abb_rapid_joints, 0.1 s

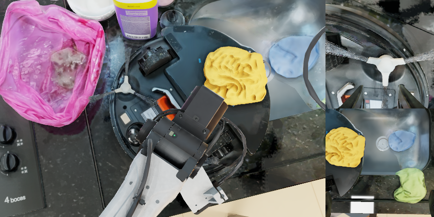R joints -12 78 97 -83 -7 -12, 279 -288 303, 45 3 -89, 3 -100 -1, 98. L joints -47 102 78 -62 1 111, 229 -4 98, 5 -7 -100, -37 92 -8, 35. Camera 163 40 790, 23 -6 -97, -23 -97 0
T_ROB_R: MoveAbsJ [-11.8,77.5,97.2,-83.3,-6.5,-11.6], vmax, fine, tool0;
T_ROB_R: g_MoveTo 98.1;
T_ROB_L: MoveAbsJ [-47.5,101.7,78.1,-61.7,0.8,110.6], vmax, fine, tool0;
T_ROB_L: g_MoveTo 35.0;

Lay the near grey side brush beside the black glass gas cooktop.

T_ROB_R: g_MoveTo 98.2;
T_ROB_L: MoveAbsJ [-47.9,104.2,78.0,-61.5,0.5,109.1], vmax, fine, tool0;
T_ROB_L: g_MoveTo 36.2;
